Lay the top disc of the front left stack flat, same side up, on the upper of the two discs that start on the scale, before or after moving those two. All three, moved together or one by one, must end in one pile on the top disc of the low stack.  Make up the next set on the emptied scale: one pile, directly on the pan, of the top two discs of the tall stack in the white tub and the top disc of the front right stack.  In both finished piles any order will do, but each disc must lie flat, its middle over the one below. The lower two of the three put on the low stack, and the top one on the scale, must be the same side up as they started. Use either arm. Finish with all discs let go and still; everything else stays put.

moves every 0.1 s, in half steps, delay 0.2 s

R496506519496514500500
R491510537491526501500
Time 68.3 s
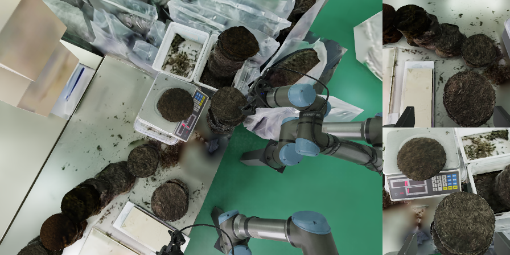C580 R562738325458588524551501586088 L473735177456586525552502586088

R485518572482550502490
R480522591478564502490
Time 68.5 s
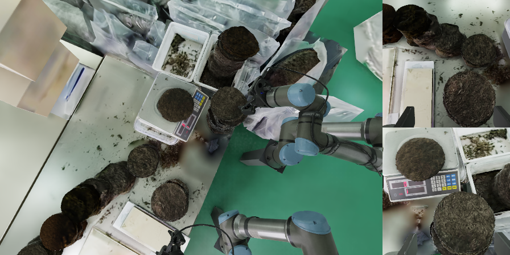C580 R562739328460588524558503582088 L473735177456586525552502586088

R476530611475578502483
R474530614475582502493
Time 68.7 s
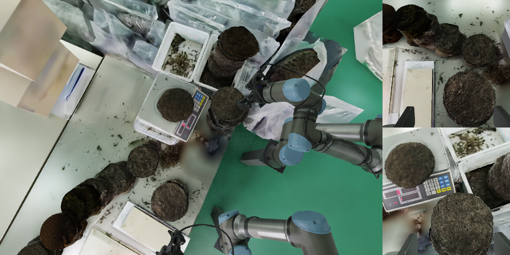C580 R560741336464590526572509569078 L473735177456586525552502586088

R473532617473584503486
R475530616474584505492
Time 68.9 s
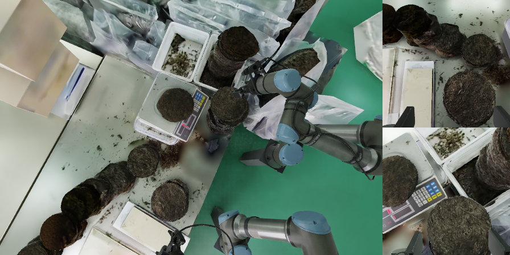C580 R558743343469591527584513553074 L473735177456586525552502586088

R474532614474582505485
R474532614473582503492
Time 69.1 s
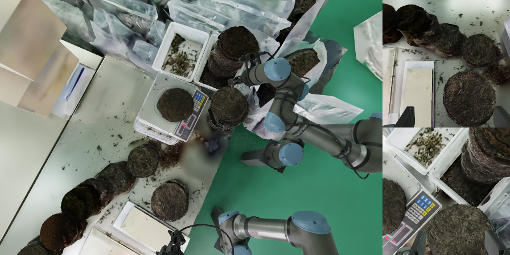C580 R555747357477594526596518521064 L473735177456586525552502586088

R476534613472582504485
R476534613472582504493
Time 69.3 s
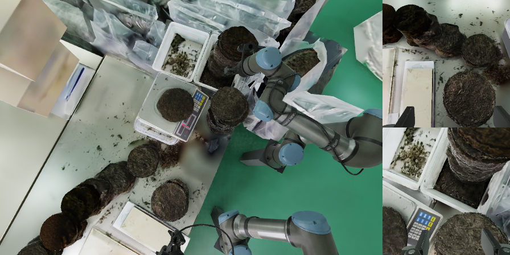C580 R553749367482595524598520494056 L473735177456586525552502586088

R476536613473582503486
R476536613472582501493
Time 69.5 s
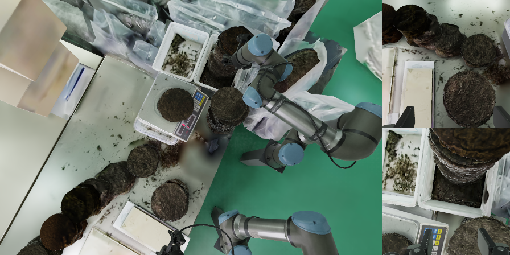C580 R551752375486597520594520473052 L473735177456586525552502586088

R477538612473582503485
R477540612473582503492
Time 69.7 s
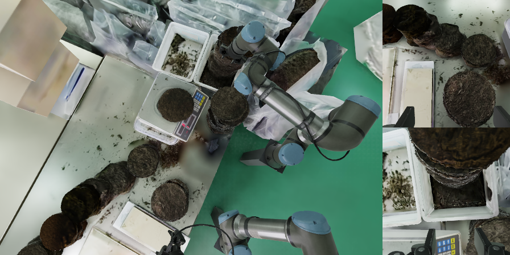C580 R549755385489598515584517448045 L473735177456586525552502586088

R479542611473584503491
R478544610472584504500
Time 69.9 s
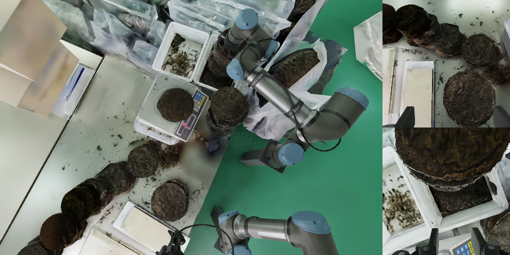C580 R547758396492599509567512427038 L473735177456586525552502586088

R481546610472584504500
R479546611472582504500
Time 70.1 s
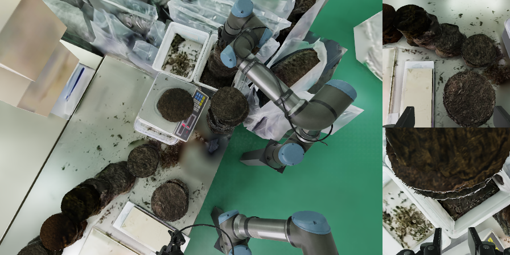C580 R544763408492600501538504408032 L473735177456586525552502586088

R482546605473578503500
R482546597475574502500
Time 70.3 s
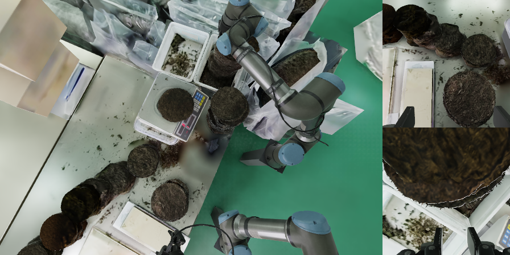C580 R543766416491599496519498402032 L473735177456586525552502586088

R489540571481556500500
R491530553487542501500
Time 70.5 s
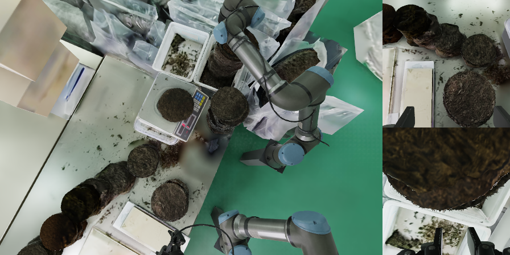C580 R541771428487599489489488401032 L473735177456586525552502586088

R496516524494520502500
R498506511497508499500
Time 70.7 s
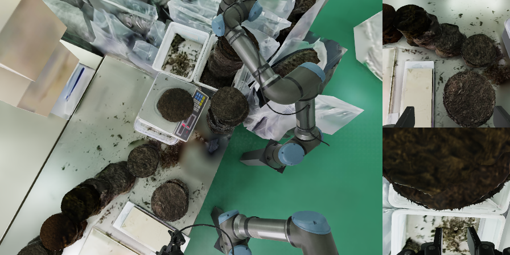C580 R540773432486598487477484404032 L473735177456586525552502586088

hold
hold
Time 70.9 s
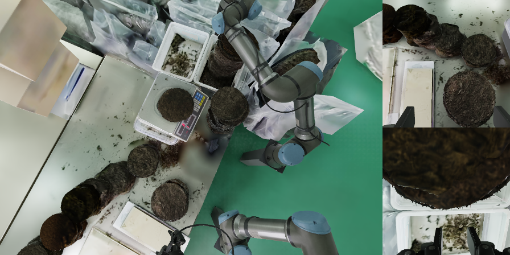C580 R540775434484598486471482406032 L473735177456586525552502586088

hold
hold
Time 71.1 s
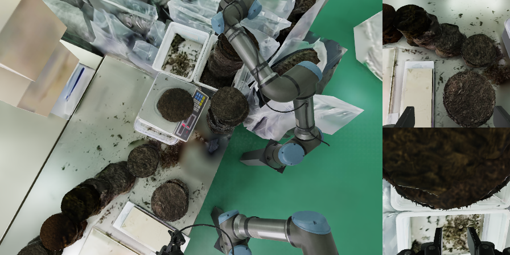C580 R540774434485598486472482406032 L473735177456586525552502586088

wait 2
R508514497
R514528496
R523530495
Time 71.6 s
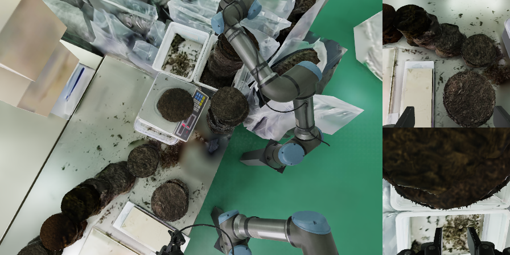C580 R540775434485598486472482406032 L473735177456586525552502586088

R526520495
R529510493
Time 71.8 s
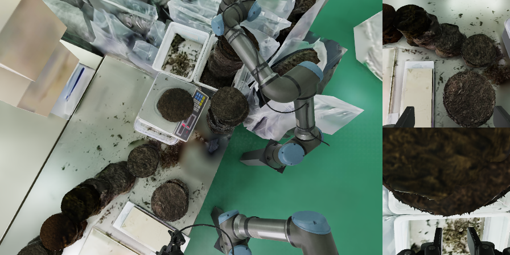C580 R541779434485598486472482406032 L473735177456586525552502586088

R532504491
R537498491
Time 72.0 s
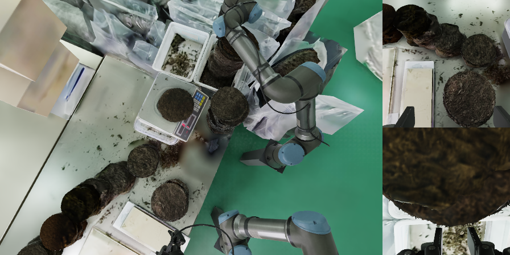C580 R544781433485598486472482406032 L473735177456586525552502586088

R540500488
R540500488
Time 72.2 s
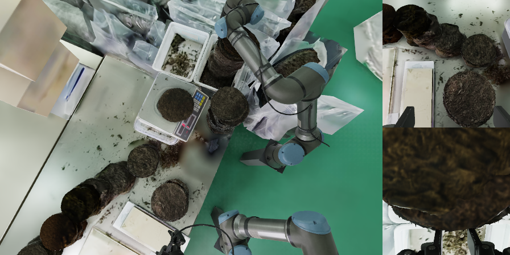C580 R546781432485598486472482406032 L473735177456586525552502586088

R542500487
R526498493
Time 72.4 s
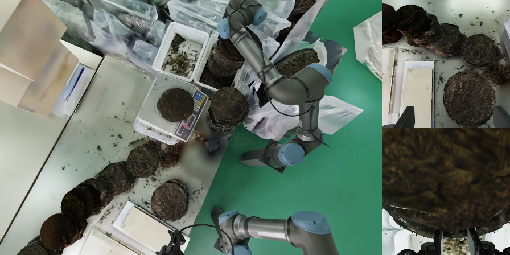C580 R549781431485598486472482406032 L473735177456586525552502586088

R512496497
R501496502
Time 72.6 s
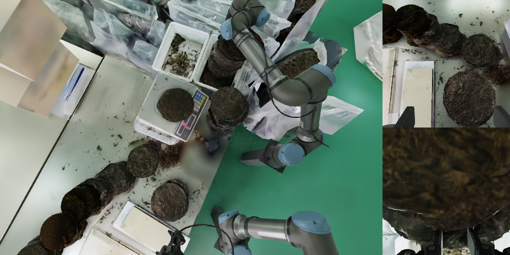C580 R554782430485598486472482406032 L473735177456586525552502586088

R503496501
hold
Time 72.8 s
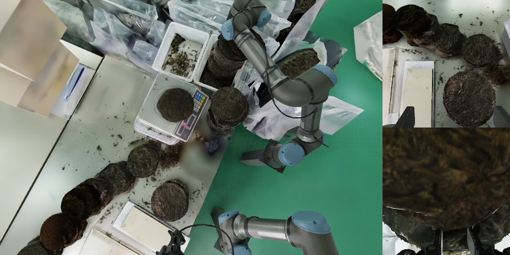C580 R553782430485598486472482406032 L473735177456586525552502586088

hold
hold
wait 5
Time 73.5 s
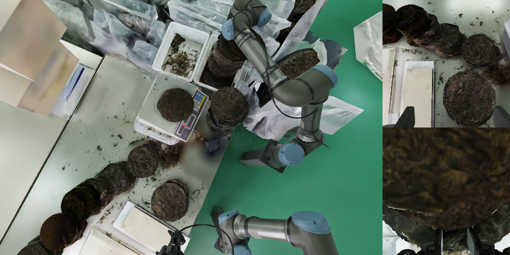C580 R554781430485598486472482406032 L473735177456586525552502586088

R496482500 L505512523506496498500
R494464502501500502500 L509524547512492497500
R516442485520494506500 L518546591523486495494
R544440465538488511500 L523558616531482492494
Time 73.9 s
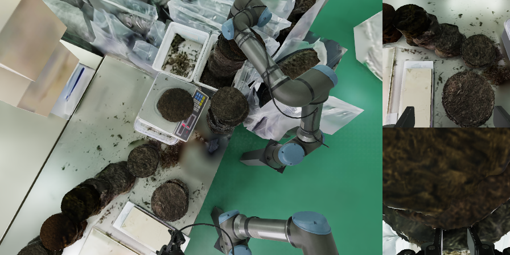C580 R554779430485598486472482406032 L473737179456586526550500586088

R579440437561480518500 L531570640537478491490
R594450428573476522500 L531572644537476491495
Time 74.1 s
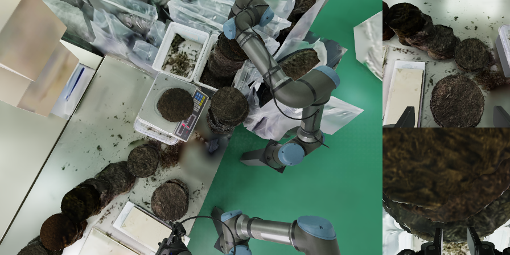C580 R556775428483598492474488404032 L475741187456585530546492588084

R605470420581474522506 L531576647536476489491
R606476424581474522506 L529576645537476488495
